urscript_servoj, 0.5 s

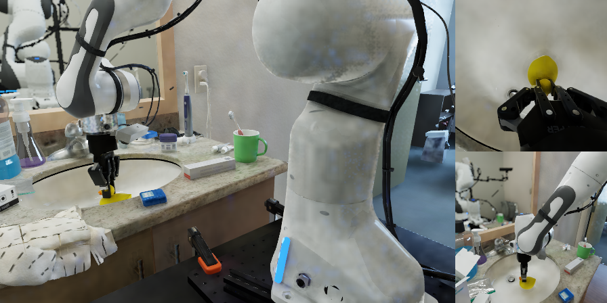R joints 4 40 8 -111 -6 148 -34, 579 131 -49, -8 1 -100, -74 67 6, 23. Camera -217 347 307, 75 -59 -30, -62 -79 0
servoj([0.0715, 0.6964, 0.1355, -1.9431, -0.1115, 2.5756, -0.5914])
rq_move(188)

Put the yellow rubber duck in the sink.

servoj([0.1009, 0.7602, 0.1053, -1.9138, -0.1404, 2.6375, -0.5701])
rq_move(254)
